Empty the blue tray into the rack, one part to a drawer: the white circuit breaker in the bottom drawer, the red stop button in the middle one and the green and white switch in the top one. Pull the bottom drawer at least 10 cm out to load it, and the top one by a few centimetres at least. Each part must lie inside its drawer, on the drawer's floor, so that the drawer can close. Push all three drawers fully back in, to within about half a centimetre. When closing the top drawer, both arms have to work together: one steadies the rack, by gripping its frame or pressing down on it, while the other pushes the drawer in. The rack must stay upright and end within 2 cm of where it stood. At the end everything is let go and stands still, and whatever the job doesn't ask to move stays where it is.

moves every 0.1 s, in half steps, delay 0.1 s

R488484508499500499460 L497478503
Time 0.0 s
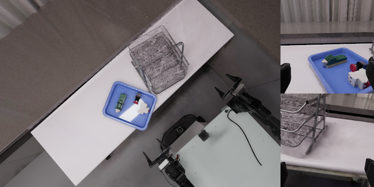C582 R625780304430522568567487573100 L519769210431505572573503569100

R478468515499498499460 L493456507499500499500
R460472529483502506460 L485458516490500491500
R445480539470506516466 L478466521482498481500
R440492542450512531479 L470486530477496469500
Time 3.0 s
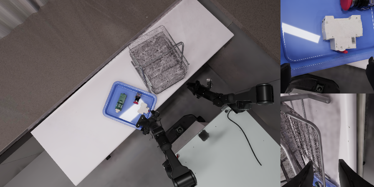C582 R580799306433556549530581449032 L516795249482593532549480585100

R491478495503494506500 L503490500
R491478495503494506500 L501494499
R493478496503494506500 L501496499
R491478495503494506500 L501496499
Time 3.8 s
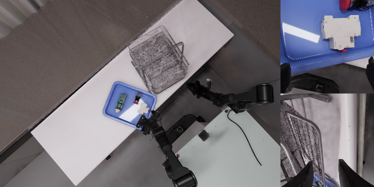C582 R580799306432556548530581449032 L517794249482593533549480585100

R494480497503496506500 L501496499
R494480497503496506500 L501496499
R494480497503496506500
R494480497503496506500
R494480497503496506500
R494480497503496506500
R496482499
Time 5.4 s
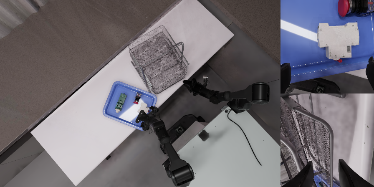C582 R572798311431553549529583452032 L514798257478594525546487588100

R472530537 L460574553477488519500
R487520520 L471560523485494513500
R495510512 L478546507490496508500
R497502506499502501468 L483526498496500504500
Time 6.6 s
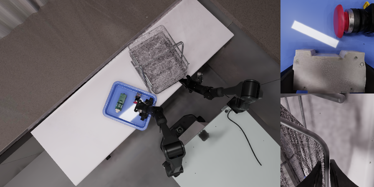C582 R568805316432557547533580450010 L509815268469594512540501592075

R521496468499502501491 L493496493
R542498439 L491496492
R557502417 L491496492
R565504405499502499491 L491496492
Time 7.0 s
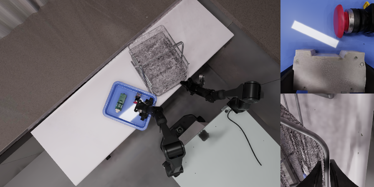C582 R571805310432556547532581450010 L509815268469594512540501592075

R569506403 L493496493
R571506405498502496491 L493470499500502503490
R571508407 L493444505504502504490
R560508425 L503408506509506505490
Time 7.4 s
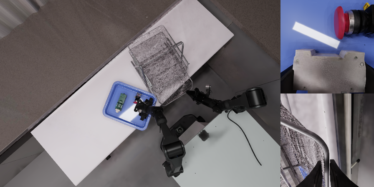C582 R581805294432556547532581450010 L508814267468594511541503591075

R550506442 L515376508514506505490
R533506470 L523390510511506502490
R521506489 L532418513507504501490
R514504502501502496522 L526454510
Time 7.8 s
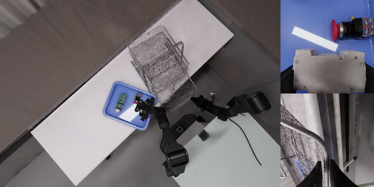C582 R587805284432556547532581450010 L509800268466593515543501590075

R512502508503502497522 L515474508
R517496502503502497516 L506480505
R521492495 L503480506
R527490492503500494500 L502480507506500500490
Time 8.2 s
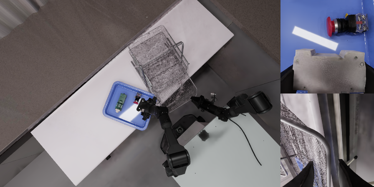C582 R588804283432556547531581450031 L512798268466593515544502590075

R529490492504500493500 L502480507506500500490
R522496496504500493500 L502480507506502500490
R517504502505500494500 L502480507506502500490
R512508505504500496500 L502480507506502500490
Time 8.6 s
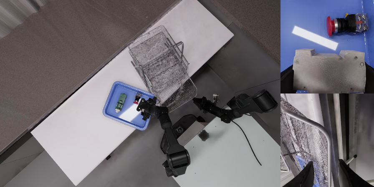C582 R590801281432556547532580450031 L512798268467593515544501590075

R510508507 L500480506507500501490
R512510505503500494500 L500480506507500501490
R512510505503500494500 L499480507507500501490
R512510505503500494500 L500482506
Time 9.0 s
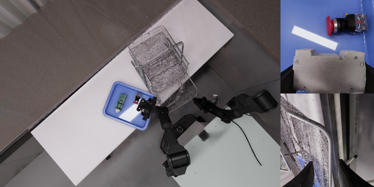C582 R590801281432556547531581450031 L512798268467593515544501590075

R512510505503500494500 L500484506
R510510504503500494500 L500482506
R510510504503500494500 L500482506
R509510505503498494500 L500482506
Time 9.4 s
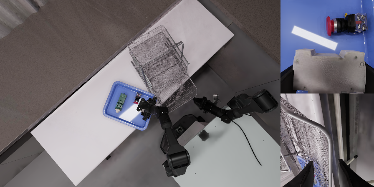C582 R590801281432556547531581450031 L512798268467593515544501590075

R509510505504498496500 L500484506
R509510505504498496500 L500484506
R510510504503498494500 L500486506
R510512504503500494500 L500490506
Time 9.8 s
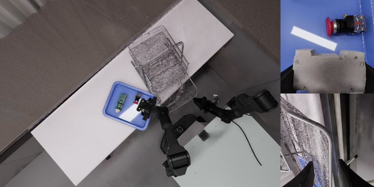C582 R590801281432556547531581450031 L512797268467593516544500590075

R510512504503500494500 L500490506
R510512504504500493500 L500490506
R509512505504500493500 L500490506
R509512505503498494500 L500490506
R509510505503498494500 L500490506
R509510502503498494500 L499490504
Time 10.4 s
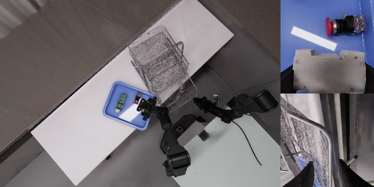C582 R590801281432556547531581450031 L512796268466593516544500590074

R509512502503498494500 L499494504
R510512504503498494500 L500496506
R510512504503500494500 L500498503
R510512504503500494500 L500498503
R509512505503500494500 L500498503
R509512505503500494500 L500498503
R509512505503500494500 L500498503
R510512504503498494500
R510512504503498494500
R510512504503500494500
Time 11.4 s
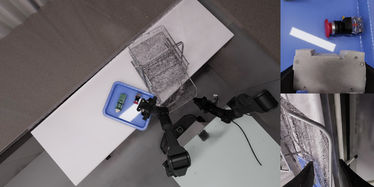C582 R590801281432556547531581450031 L512795269466592518544499590075

R507512504503500494500
R507510504503500494500
R509510505503500494500 L524488500494500500490
R509512502503498494500 L548476501490502499490
R509510502 L594466507486504501490
R509510502 L625460514485506502490
R507512504 L643484530486510501490
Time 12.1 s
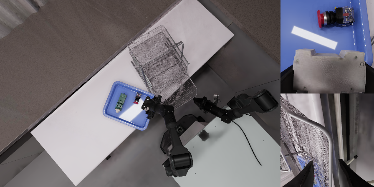C582 R590801281432556547531581450031 L522792271467593515546502589075

R507510504 L645508543489514501490
R509510502 L634536555493520499490
R509512502 L628552562497522497490
R502522513 L591554548499518499490
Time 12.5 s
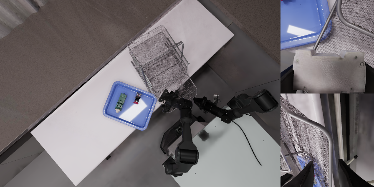C582 R590801281432556547531581450031 L546792280469594517556503583075

R495532523503500494500 L563552535500512497490
R494538527 L531548517
R494538527 L510544507
R501528520 L501530499499500501523
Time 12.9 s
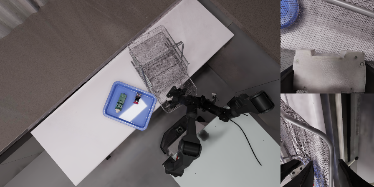C582 R588803284432555548531581451031 L557800285473594520562501579075

R506522511 L495518493497500503523
R512516505 L494510492496500504519
R513516506500502494500 L494510489493500505500
R513516506500502494500 L494510489493500505500
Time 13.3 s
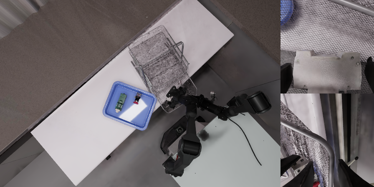C582 R587804285431555548531581451031 L558802286473594522561499579096

R513516506500502494500 L494510489493500505500
R512514505500502494500 L494510489493500505500
R513514506500502494469 L494516483492498503500
R513514506501502493469 L495524479489498503500
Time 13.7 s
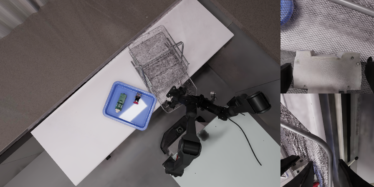C582 R587805285432555548531581451024 L558802286473594522561499579096

R513514506501502493484 L498500482490500502500
R510508507501502496489 L498476482490504502500
R501506520501502496489 L494450486496524499500
R493504534503502497489 L493426493503544494500
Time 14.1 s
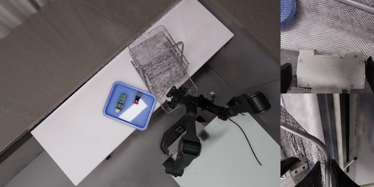C582 R587805285432556547532581450012 L558801286473594520563501578096

R479502556 L483430498508558494500
R465500571501502499490 L469448499510562495500
R456500581500502500490 L456470498510560498500
R450498587 L450482498511556499500
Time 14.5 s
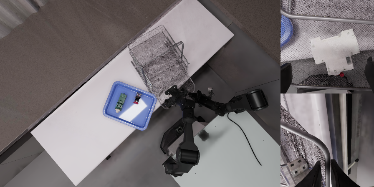C582 R583805293432556548532581451012 L554789284484594531583496555096

R446494589499504501490 L440494497508550500470
R445492590 L433502496507544498470
R446490586497502503490 L426510492506538497483
R447490582 L423514489506536497500
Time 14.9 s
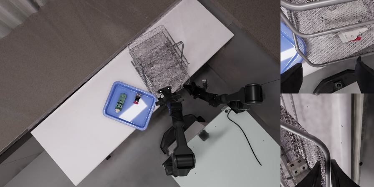C582 R574805307432556548532581451012 L543788282494593535595495530068

R459488563499502504490 L422518491507534495500
R468488547497504506490 L420520492507534495500
R480488528497504506490 L420524492508534494500
R487490515496502504490 L423528492508534494500
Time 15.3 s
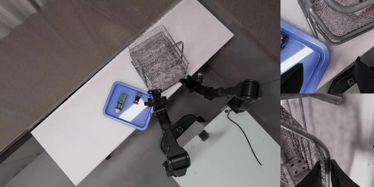C582 R568805317432556548532581451012 L528790278501593537599494510067

R492492506496502504520 L425522496514538497500
R494496500496502502520 L426518498517538496500
R496494502496502502515 L428514499521540498500
R497494500 L428514499522540496500
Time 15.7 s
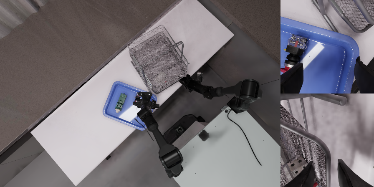C582 R568805317432556548532581450030 L513794275509591540599496488067

R507484490 L445510501521534495500
R515470478 L462506503519526491500
R529460462499502499500 L488500508515514489500
R540456450 L506494511511506488500
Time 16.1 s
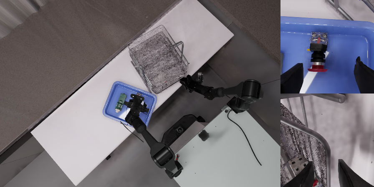C582 R569803315432556548531581450031 L500798273515588545595500469067

R539434454501500499500 L515492513508500485500
R532412462504500501500 L516492515508498485500
R523416472504498501500 L518492513506498487500
R519434476 L518492513506498487500
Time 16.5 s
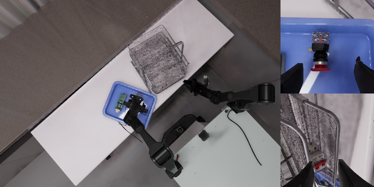C582 R574791309432554549530582452031 L499798273516588546594500467067

R509464481 L518492513506498487500
R501484484 L516492512506498487500
R495494487499494499500 L516492512506496487500
R492498488497494500500 L518492513506496487500
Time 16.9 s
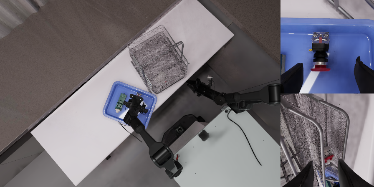C582 R576785308432554551530583453031 L499798273516587546594500466067

R492498488497494500500 L518494513506498487500
R492498488497494500500 L516494512506496487500
R492498488497494500500 L516492512506496487500
R492498488497494500500 L516492512506496487500
R492498488497494500500 L516494512506496487500
R492496490499494501500 L516494512506496487500
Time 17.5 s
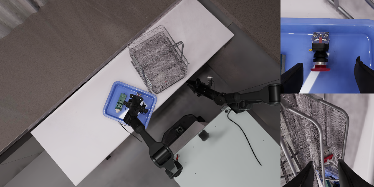C582 R576785307432554550530583452031 L499798273516587546594500466067

R494496495 L516492512506498487500
R497498497 L516492512506496487500
L516494512506496487500
L516494512506498487500
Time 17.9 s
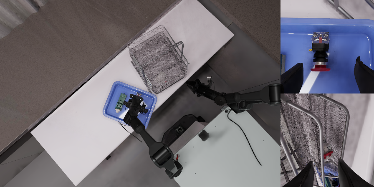C582 R575785306431554548531583453031 L499798273516587546594500466067

L516494512506498487500
L516492512506496487500
R489504517 L517506523506496487500
R480508536500502503500 L516518536508496485500
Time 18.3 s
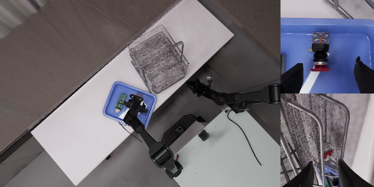C582 R575785306430553548531583453031 L499798273516588546594500466067

R467514557502504504500 L514540559508494485500
R461520567503506506500 L515558579509492487500
R466520558502504504500 L519558574508492488500
R474516547 L520552559508492488500
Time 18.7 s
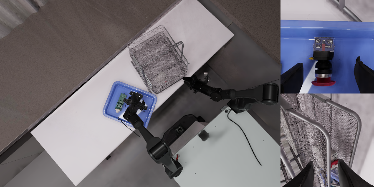C582 R570787314430552549529583453031 L499806279517588545594499466067

R486508530 L518536543508492488500
R492502517 L514524535509492490500
R498496511502504504469 L513510528508494491500
R501496511502504504469 L514500523508496491500
